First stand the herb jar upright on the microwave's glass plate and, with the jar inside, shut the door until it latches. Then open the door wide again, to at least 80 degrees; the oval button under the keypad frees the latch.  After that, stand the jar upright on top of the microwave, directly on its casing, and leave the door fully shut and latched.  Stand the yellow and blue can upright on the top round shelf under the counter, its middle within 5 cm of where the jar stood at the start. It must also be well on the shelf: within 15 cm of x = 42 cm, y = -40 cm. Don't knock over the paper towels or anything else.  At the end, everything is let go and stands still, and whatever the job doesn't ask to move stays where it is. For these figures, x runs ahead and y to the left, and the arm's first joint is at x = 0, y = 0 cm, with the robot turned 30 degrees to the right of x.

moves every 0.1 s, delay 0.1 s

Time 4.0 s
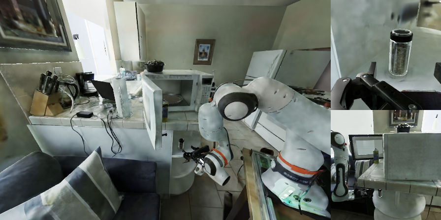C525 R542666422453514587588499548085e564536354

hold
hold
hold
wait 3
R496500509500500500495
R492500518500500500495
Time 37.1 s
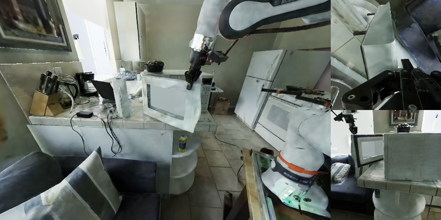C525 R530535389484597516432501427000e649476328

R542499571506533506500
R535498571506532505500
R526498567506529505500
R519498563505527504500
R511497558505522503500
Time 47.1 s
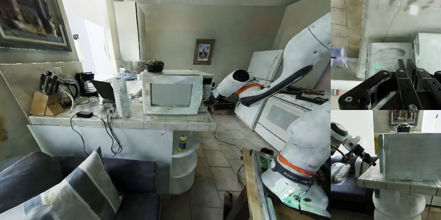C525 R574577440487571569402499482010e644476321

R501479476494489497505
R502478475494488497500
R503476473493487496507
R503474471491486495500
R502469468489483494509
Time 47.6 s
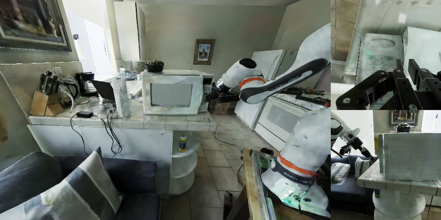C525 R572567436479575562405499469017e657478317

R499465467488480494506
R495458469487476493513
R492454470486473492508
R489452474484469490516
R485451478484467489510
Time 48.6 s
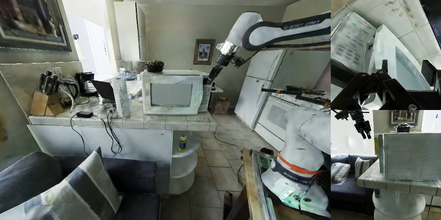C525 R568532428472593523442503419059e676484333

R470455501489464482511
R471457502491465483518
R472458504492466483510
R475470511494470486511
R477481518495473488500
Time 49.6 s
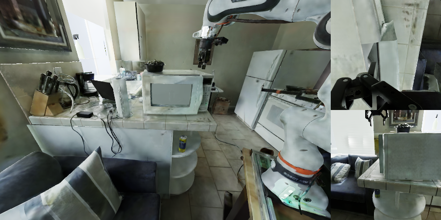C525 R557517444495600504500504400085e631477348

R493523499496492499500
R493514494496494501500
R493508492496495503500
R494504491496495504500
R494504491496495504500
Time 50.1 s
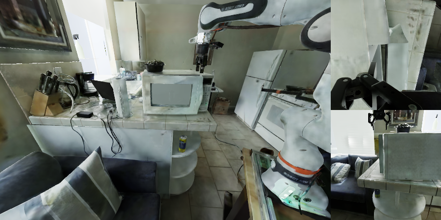C525 R556522446500600504505504400085e624478349

R494504491496495504500
R494504491496495504500
R494503492496496504500
R496502493497498503500
R498501495498499502500
R500500497
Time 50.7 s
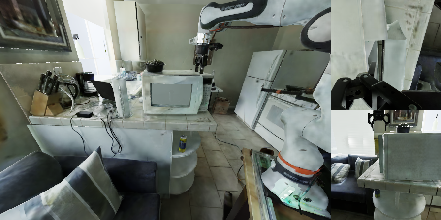C525 R555523445497600501508501400085e625478349

R500499498
hold
hold
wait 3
R499507499
R499514499
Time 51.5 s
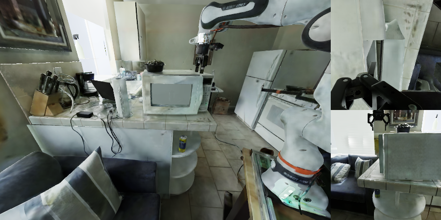C525 R555523444496600500509500400085e625478349

R499520500
R500523500
R500521495
R501519490500502500500
R501511480500505500500
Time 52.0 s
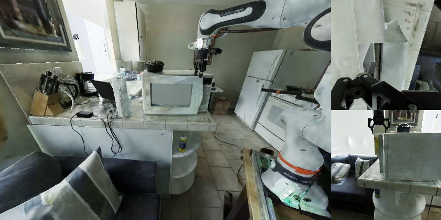C525 R554531444496600498509499400085e627478349

R501505472500508499500
R499500460500510499500
R497498452499512499500
R493497439498515500500
R490497430497518500500
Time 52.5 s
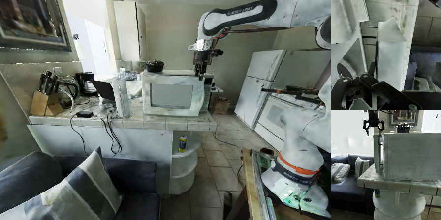C525 R552532432496600496500496400085e635477347

R486498422496520500500
R483498418496521499500
R478499419496522499500
R473500422496522499500
R466500426495523500500
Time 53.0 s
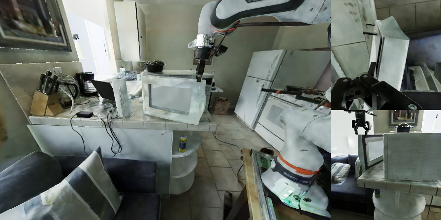C525 R543531403493599490477489403085e646476343

R459501429494524502500
R452501434494524502500
R447502437494524502500
R441502442494524502500
R435502447495524502500
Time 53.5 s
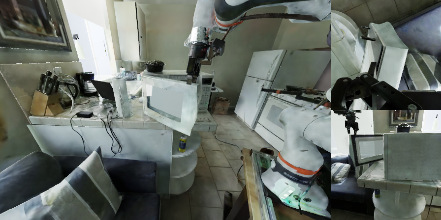C525 R526529375486598486453481414085e646476340

R429502453495524502500
R424501457495524501500
R419500464495524501500
R416499469496523501500
R418499476497522502500
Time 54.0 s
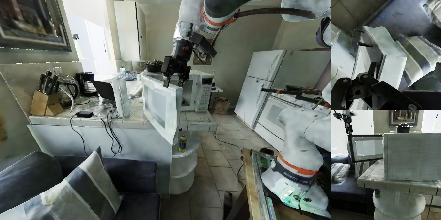C525 R502529356477596484433472432085e634476338

R421500481497520502500
R428500487497518501500
R434500491498516501500
R443499494498513501500
R451499495499511501500
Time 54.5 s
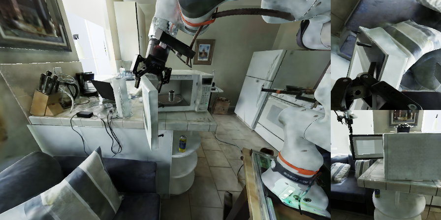C525 R478529348470594485421467449085e617479336

R465500498499508500500
R476500500500506500500
R485500501500504499500
R489500501500503499500
R491500501
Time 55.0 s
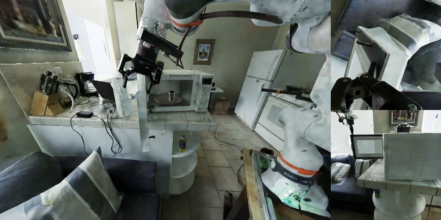C525 R470529347468594486418465454085e609481335

R492501501
R494502501
R496502501
R499502501
R502501501
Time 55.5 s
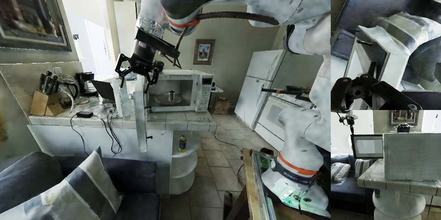C525 R467529347467594487417465456085e607482335

R504500501
R504499500
R503499499
R503500499
R502500499
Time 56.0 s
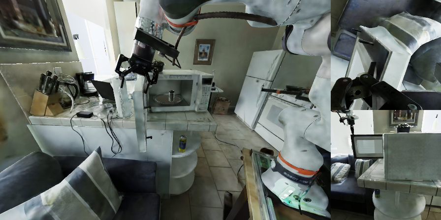C525 R467529348469594487417466456085e606483335

R502500499
R502500499
R502500499
R502500499
R502500500
R502500500
R502500500
R502500500
R502501500
R502501500
R502502500
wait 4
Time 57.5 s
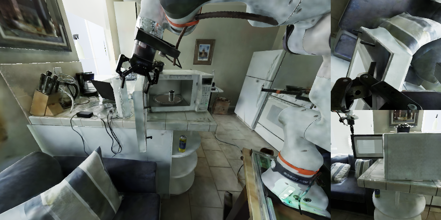C525 R468529348469594487417466456085e607482335

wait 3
R502488502
R506476503501501501500
R518465518506506501500
R529457533510510501500
R541466555517517500500
R548478568522522500500
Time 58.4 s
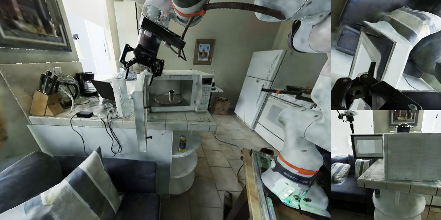C525 R473520353466594494416467458085e612480335

R550496576525525499500
R547507579526526499500
R538518580528524500500
R531525581529523499500
R522534581529520498500
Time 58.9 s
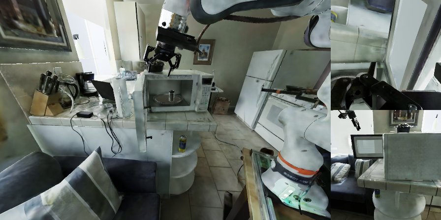C525 R491518383474590533405480478085e624477337

R515539581529518498500
R511542581528516497500
R507543581527515496500
R505543582526514496500
R504543582526513496500
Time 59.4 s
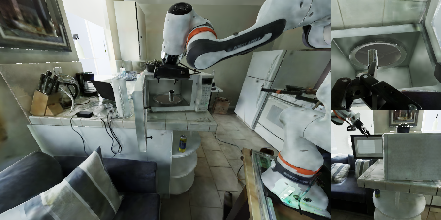C525 R500534412492574567400492496085e621478338

R504543582525511496500
R504544581523509496500
R504544580522508497500
R505544580521507497500
R503540573519506497500
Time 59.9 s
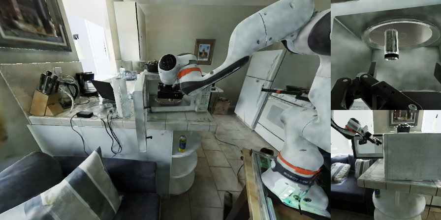C525 R507552441509552585401499511085e608483342

R500535567517504497500
R494524554514502498500
R489515543511501499500
R485506528508500500500
R483499518506498501500
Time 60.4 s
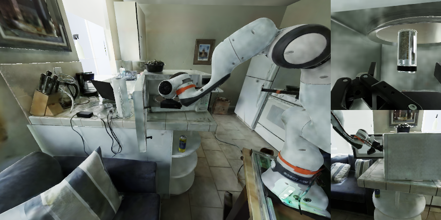C525 R514566460518538591402502519085e596490346

R483496512504497501500
R485494510504497501500
R486495510503497501500
R486496510503498501500
R488498509502498501500
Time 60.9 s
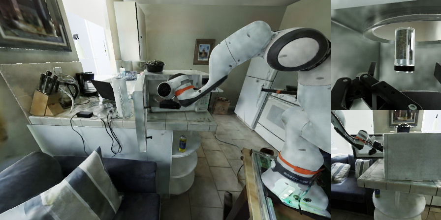C525 R512565462518536592402501519085e593492347

R491500507
R495501504
R497501501
hold
R500500498
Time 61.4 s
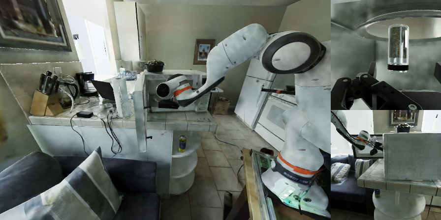C525 R509565465516534593401500517085e592493348

R501499498
R502499498
R502499499
R502499499
R502499499
R502499499
R502499498
R502499498
R502499498
R502500499
R503500499
R503501499
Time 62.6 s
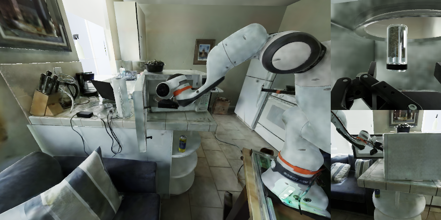C525 R509565465516535593401499517085e592493348

R503501499
R505504508500500499495
R507507518500500499495
R508511529500500499489
R507514537500499499494
R504516540500499499491
R501514541
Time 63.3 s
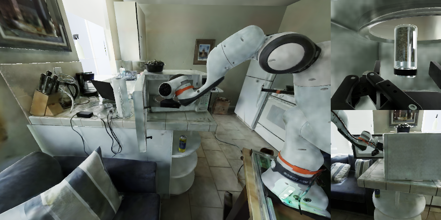C525 R514567471517536592402500518073e592494351

R496510537
R493506533502498498500
R490504528502498498500
R490503525502498498500
R489502519502498498500
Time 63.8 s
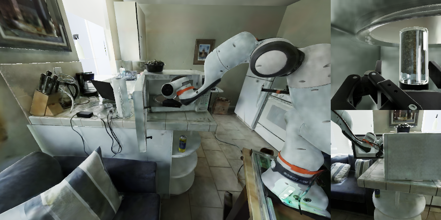C525 R517571481518536592402499519070e590497355

R489501515502497498500
R489500511501497498500
R490499509501497498500
R490499509501498498500
R491499509501498498500
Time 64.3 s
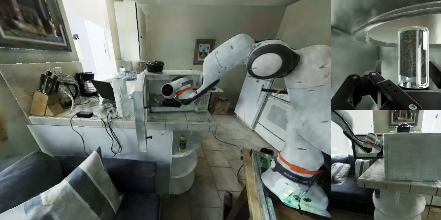C525 R516571483517536592402499519070e589498357

R492500507501498498460
R494501505501499498460
R496501502501500499460
R498501500500500500460
R500500498500500500460
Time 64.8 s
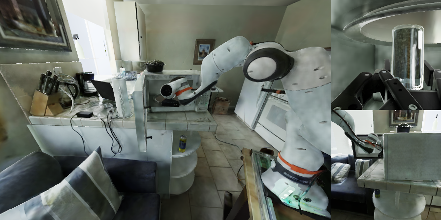C525 R514571486516534592401501517046e587500357

R501499498500500500460
R501499497500500500460
R502499498500501500460
R502500498
R503500498
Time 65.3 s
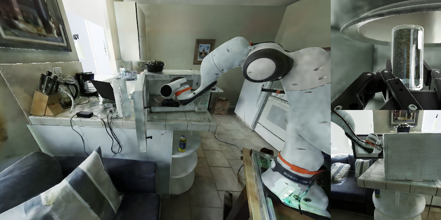C525 R513571486516534593401501517043e587500357

R503500499
R503500499
R503493499
R502486498
R502482498
R502478498
R502482498
R502487498
R503491498
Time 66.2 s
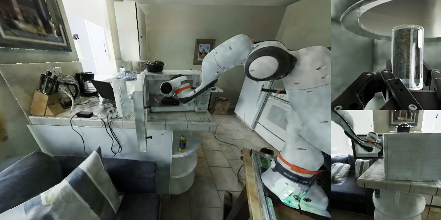C525 R513567486516534593401501517043e588499357

R503494498
R503495498
R502495498
R501496498
R501498499
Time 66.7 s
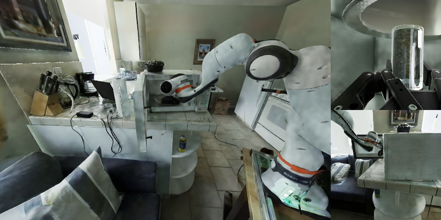C525 R514566486517534593402501517043e588499357

R500499499
hold
hold
hold
hold
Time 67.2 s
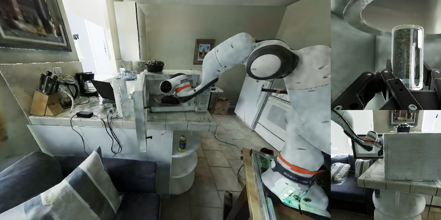C525 R514565485517534593402501518043e589498356

hold
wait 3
R499501489
R496500477
R493499458
R492499443
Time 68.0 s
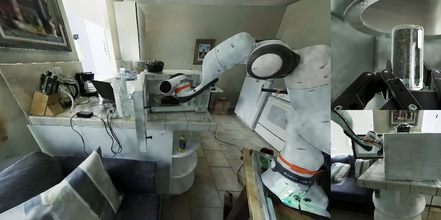C525 R513565483517534592402502518043e589497355

R494495432
R498492426
R507482426
R516473427
R526459433499500503490
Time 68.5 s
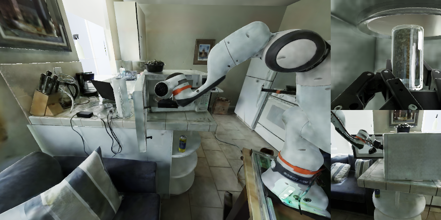C525 R508561459517533593402504517043e594491347

R533448439499500503490
R535436453499500503490
R535429465
R531424482
R526423494
